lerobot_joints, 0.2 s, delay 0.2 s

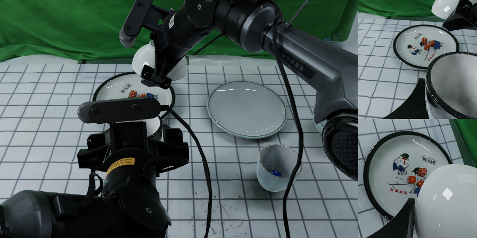R joints 34 136 -128 2 43 -47, 504 59 143, 46 41 -79, 88 -29 37, 96. L joints -63 97 -47 -94 -57 49, 314 74 142, 88 8 -47, 9 -100 1, 75. Camera 20 13 505, 67 0 -74, 1 -100 1
{"right_j1.pos": 33.6, "right_j2.pos": 136.4, "right_j3.pos": -128.5, "right_j4.pos": 2.4, "right_j5.pos": 43.4, "right_j6.pos": -46.8, "right_grip.pos": 97, "left_j1.pos": -62.8, "left_j2.pos": 97.4, "left_j3.pos": -46.6, "left_j4.pos": -94.2, "left_j5.pos": -57.4, "left_j6.pos": 49.5, "left_grip.pos": 76}

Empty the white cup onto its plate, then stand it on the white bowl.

{"right_j1.pos": 37.9, "right_j2.pos": 144.8, "right_j3.pos": -136.8, "right_j4.pos": -1.6, "right_j5.pos": 42.9, "right_j6.pos": -48.3, "right_grip.pos": 56, "left_j1.pos": -62.9, "left_j2.pos": 97.4, "left_j3.pos": -46.6, "left_j4.pos": -94.2, "left_j5.pos": -57.4, "left_j6.pos": 49.4, "left_grip.pos": 36}
